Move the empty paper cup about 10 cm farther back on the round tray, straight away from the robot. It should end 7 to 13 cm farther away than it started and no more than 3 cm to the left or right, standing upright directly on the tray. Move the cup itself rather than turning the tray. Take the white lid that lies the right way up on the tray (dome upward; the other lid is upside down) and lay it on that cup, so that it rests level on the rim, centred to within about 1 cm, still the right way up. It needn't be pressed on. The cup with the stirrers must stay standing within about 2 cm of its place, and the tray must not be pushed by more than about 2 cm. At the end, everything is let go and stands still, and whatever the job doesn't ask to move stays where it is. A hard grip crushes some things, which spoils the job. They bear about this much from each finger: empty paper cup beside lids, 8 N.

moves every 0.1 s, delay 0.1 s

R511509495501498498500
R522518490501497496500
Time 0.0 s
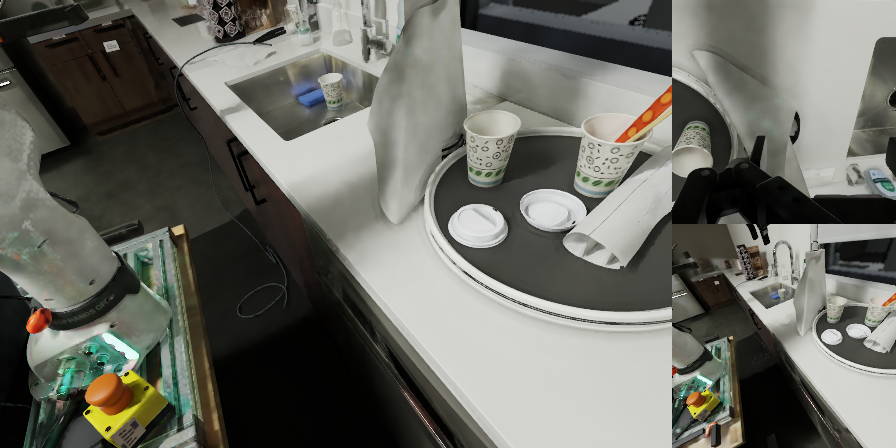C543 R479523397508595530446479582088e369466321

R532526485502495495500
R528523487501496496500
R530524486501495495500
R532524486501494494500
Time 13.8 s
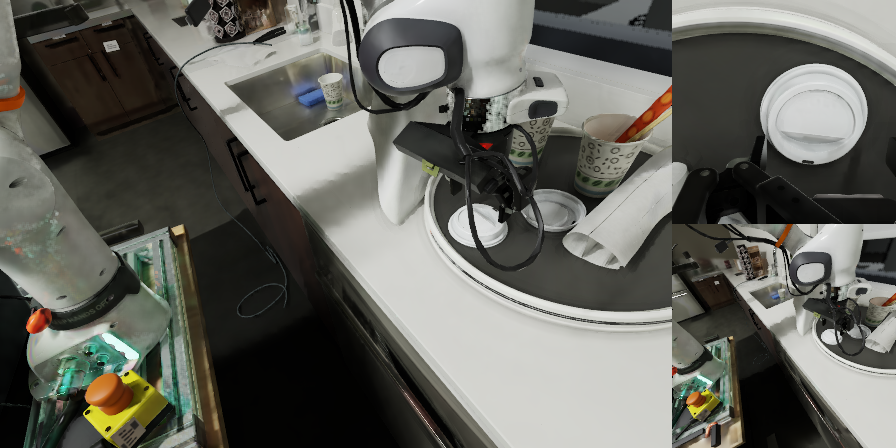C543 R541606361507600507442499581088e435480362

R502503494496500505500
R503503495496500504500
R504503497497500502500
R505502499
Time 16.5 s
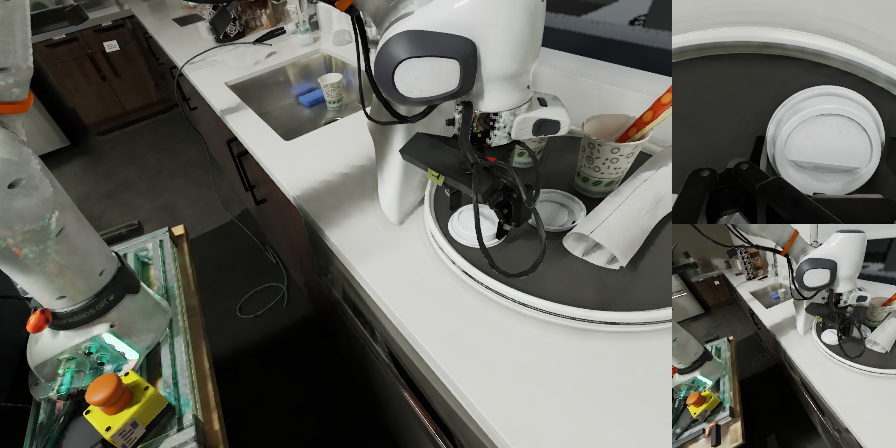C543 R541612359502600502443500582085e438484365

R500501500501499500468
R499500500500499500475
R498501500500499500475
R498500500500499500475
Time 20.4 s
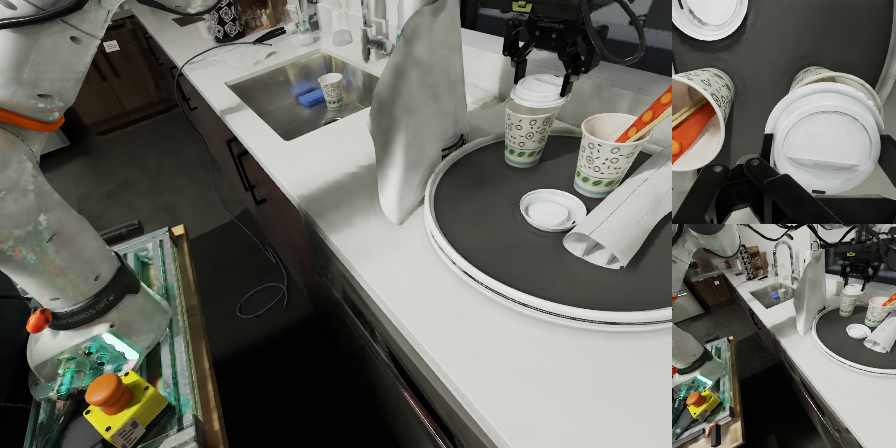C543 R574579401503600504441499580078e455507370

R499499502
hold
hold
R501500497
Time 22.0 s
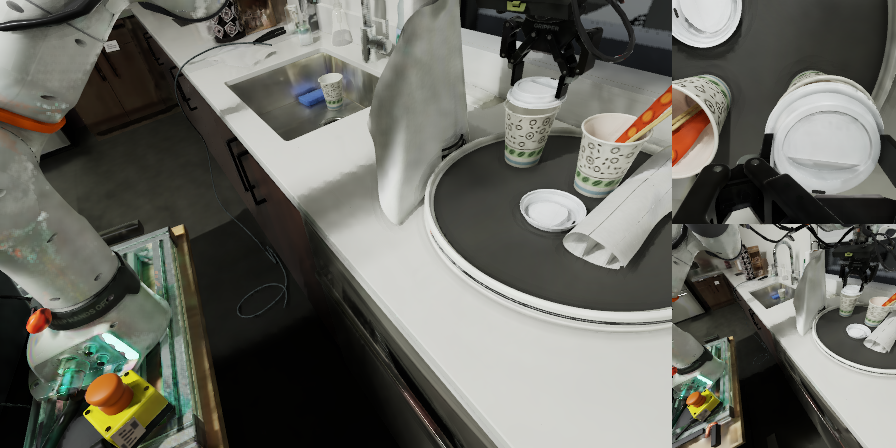C543 R573581402502600501442500582078e455508371

R495507499
R496507499
R497506499
R497506500
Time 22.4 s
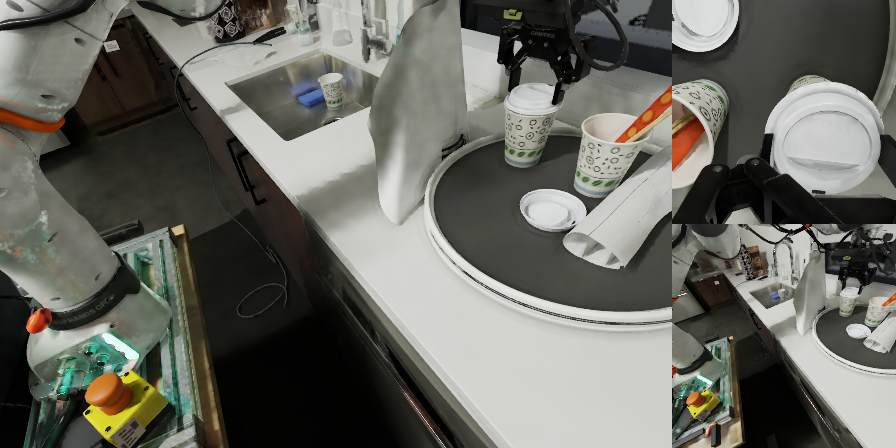C543 R572583402502600501443500582078e455508372

R497505501
R497504502
R498502502
R498502502
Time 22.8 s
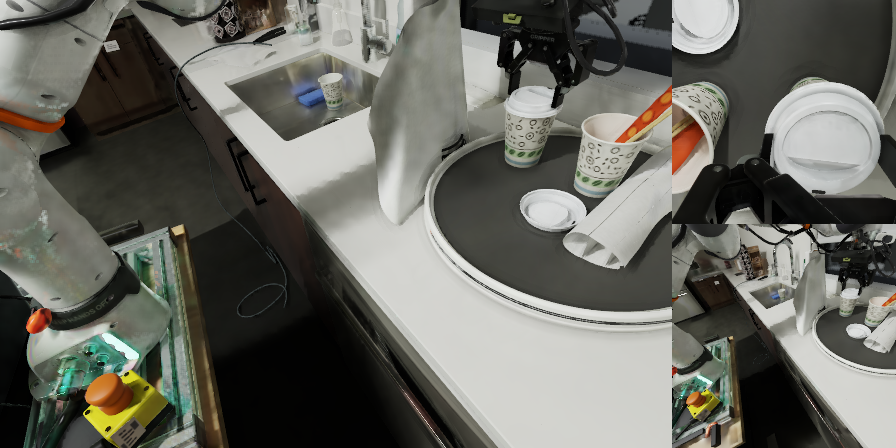C543 R573584402502600501443501582078e455508372

R496501501502499500514
R495501500501499501510
R496500500501499501510
R497499500
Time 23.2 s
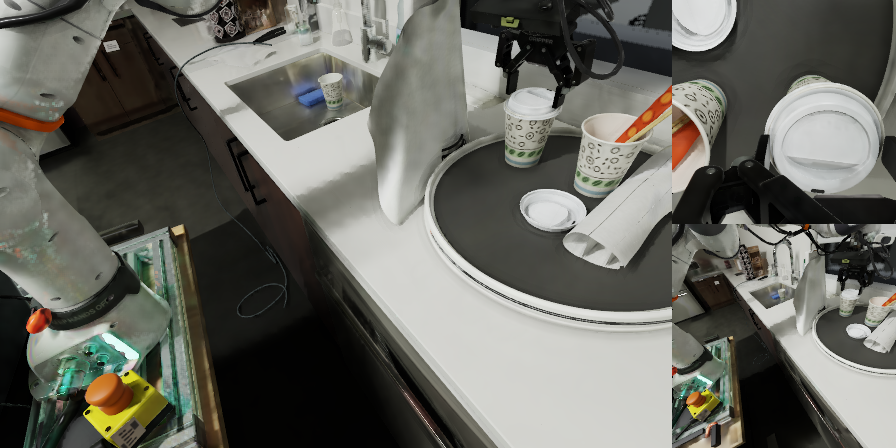C543 R572585402502600501442500582088e454507372

hold
hold
hold
hold
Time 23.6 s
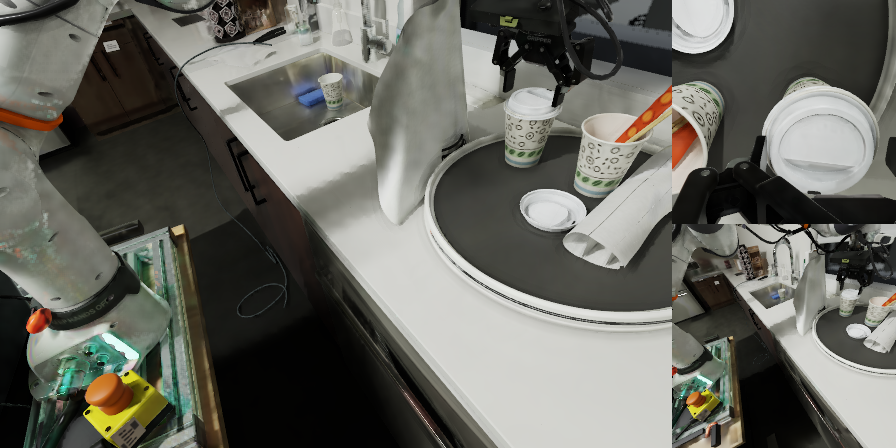C543 R571584402502600502442499581088e453506372

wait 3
R502490499
R502480499
R498464498
R493451497
R486444494
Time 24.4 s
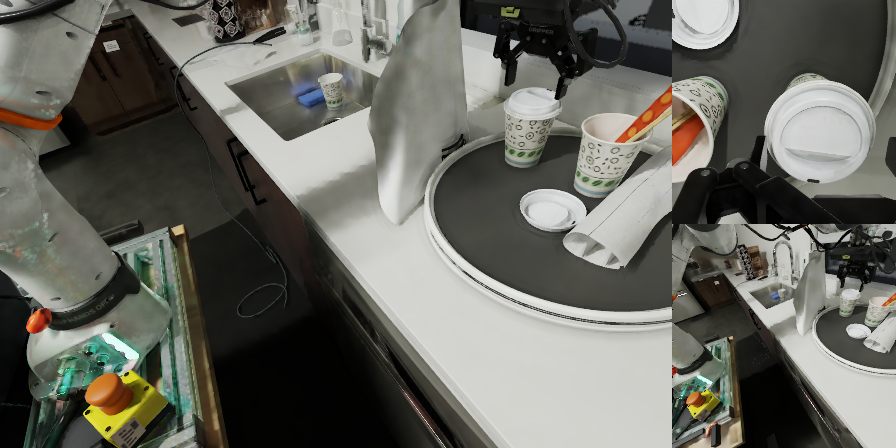C543 R571578402504600502441500581088e452503371

R481441491
R483458493
R486477495
R490494496499502502500
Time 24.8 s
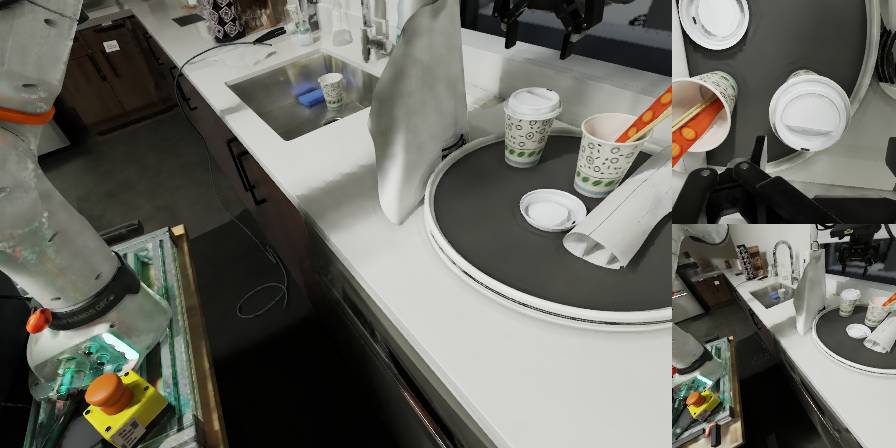C543 R569562401504600503440500580088e449497369

R493503497499502502500
R494505497498502502500
R496502498
R497500498
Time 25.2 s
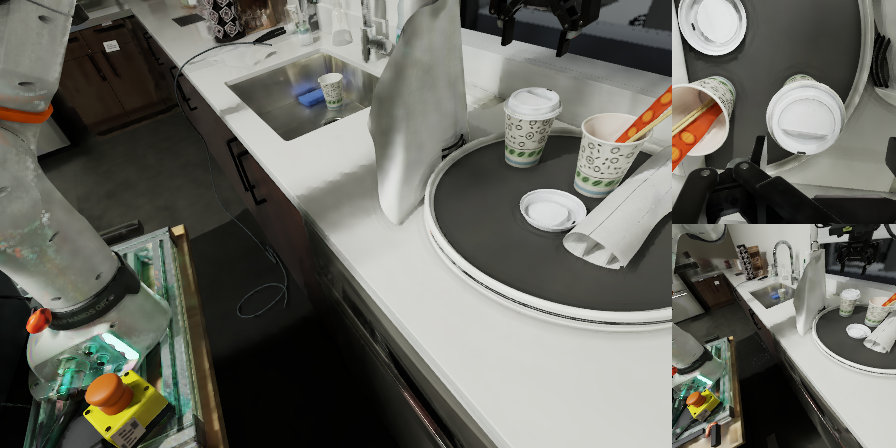C543 R567563400503600503441499581088e448496369

R498498499
hold
hold
hold
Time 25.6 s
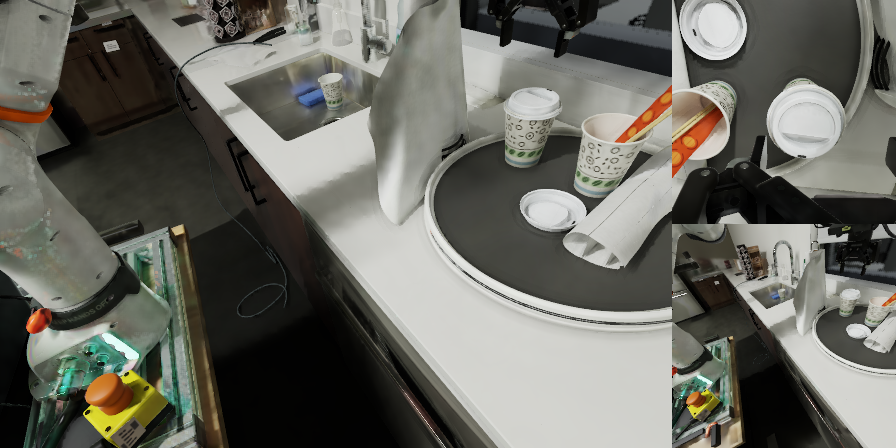C543 R566563400502600502442500581088e448496369

hold
hold
hold
hold
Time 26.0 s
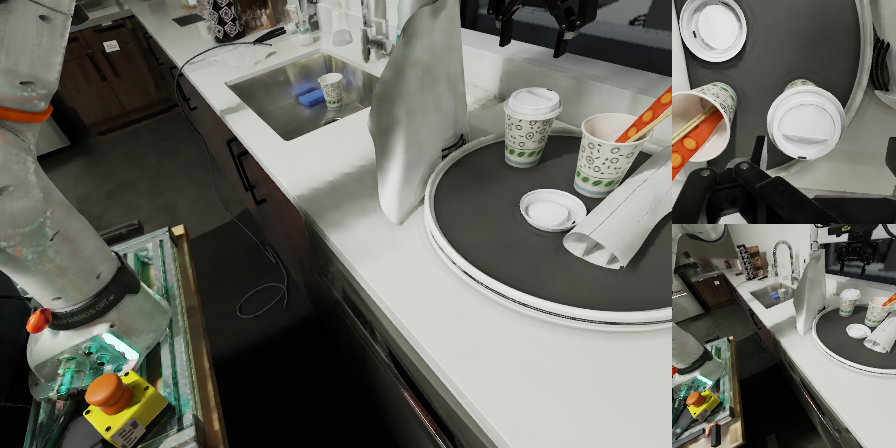C543 R566563400502600502442500581088e448496369

hold
hold
hold
hold
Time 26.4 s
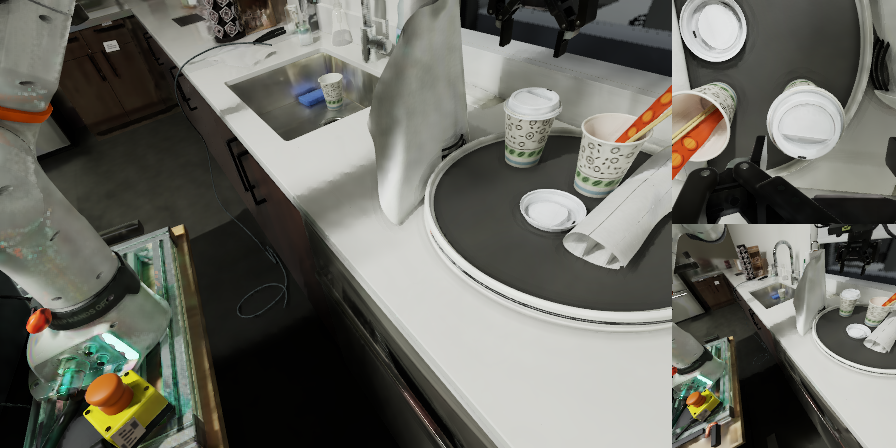C543 R566563400502600502442500581088e448496369

hold
hold
hold
hold
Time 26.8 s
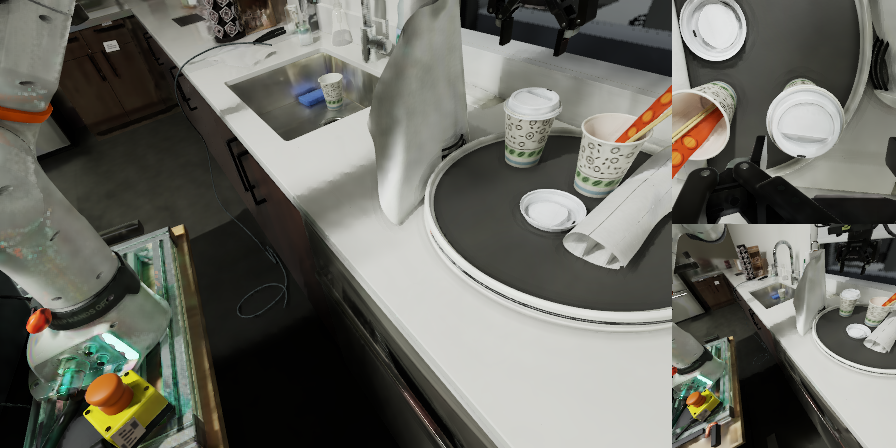C543 R566563400502600502442500581088e448496369

done
